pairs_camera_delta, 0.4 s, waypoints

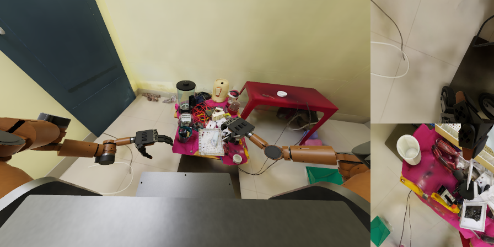R 346 93 841, -1 66 75, -15 74 -66, 83, tips -95 -67 155, -127 -154 153, -103 -173 150, -37 -90 43, -19 -109 34. L -222 212 794, 14 86 49, 63 -46 63, 148, tips -95 49 166, -180 205 118, -156 228 114, -37 90 39, -18 109 34. Base. Camera 792, 0 -67 -74

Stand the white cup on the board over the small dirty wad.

R: position x=+32 y=+15 z=+15 rotation rx=-0.4 ry=+1.1 rz=+0.4 grip=-1 thumb thumb_x=+0 thumb_y=+0 thumb_z=+0 index index_x=+1 index_y=+1 index_z=+0 ring ring_x=+0 ring_y=+0 ring_z=+0 little little_x=+0 little_y=+0 little_z=+0 | L: position x=+0 y=+0 z=+0 rotation rx=+0.1 ry=+0.0 rz=-0.1 grip=-1 thumb thumb_x=+0 thumb_y=+1 thumb_z=+0 index index_x=+0 index_y=+0 index_z=+0 middle middle_x=+0 middle_y=+0 middle_z=+0 ring ring_x=+0 ring_y=+0 ring_z=-1 little little_x=+0 little_y=+0 little_z=+0 | base forward=+0 left=+0 turn_left=-0.1
